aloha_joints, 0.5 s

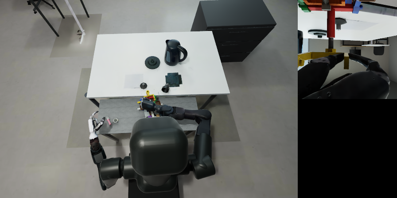R joints -57 -31 72 -12 -98 -3 8, 460 63 132, 90 24 -38, -26 96 -1, 5, tips 0 104 164, -1 135 177, -10 98 117, -31 99 119, -48 100 120. L joints 13 20 25 -17 -12 -8 -5, 330 376 161, 71 -70 2, 63 65 42, 52, tips -7 103 160, -6 177 167, 8 110 110, 33 113 109, 41 114 111. Camera 40 24 1092, 40 1 -92, -2 -100 -2
[0.219, 0.351, 0.442, -0.300, -0.207, -0.136, -0.095, 0.58, -0.007, 0.103, 0.160, -0.006, 0.177, 0.167, 0.008, 0.110, 0.110, 0.033, 0.113, 0.109, 0.041, 0.114, 0.111, -0.986, -0.535, 1.253, -0.205, -1.710, -0.055, 0.138, 0.05, 0.000, 0.104, 0.164, -0.001, 0.135, 0.177, -0.010, 0.098, 0.117, -0.031, 0.099, 0.119, -0.048, 0.100, 0.120]

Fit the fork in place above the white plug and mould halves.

[0.219, 0.351, 0.442, -0.300, -0.207, -0.136, -0.095, 0.56, -0.007, 0.102, 0.160, -0.006, 0.178, 0.167, 0.008, 0.110, 0.110, 0.033, 0.113, 0.109, 0.041, 0.114, 0.111, -0.967, -0.525, 1.265, -0.180, -1.723, -0.049, 0.123, 0.00, 0.000, 0.104, 0.164, -0.001, 0.135, 0.177, -0.010, 0.098, 0.117, -0.031, 0.099, 0.119, -0.048, 0.100, 0.120]
